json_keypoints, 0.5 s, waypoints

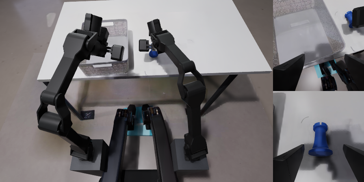R 549 -102 83, 65 -1 -76, -3 -100 -1, 65. L 396 134 209, 60 -18 -78, -28 -96 1, 66. Camera -130 -9 748, 51 2 -86, 0 -100 -2
{"right": {"points": [470.8, -100.6, 173.8, 550.3, -59.2, 83.4, 547.9, -144.2, 82.4]}, "left": {"points": [323.7, 155.4, 302.2, 384.1, 92.8, 209.1, 407.9, 175.6, 208.6]}}

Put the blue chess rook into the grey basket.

{"right": {"points": [486.0, -93.9, 157.6, 566.2, -52.2, 67.9, 564.1, -137.2, 66.8]}, "left": {"points": [323.6, 155.2, 302.2, 384.1, 92.7, 209.1, 407.8, 175.3, 208.6]}}
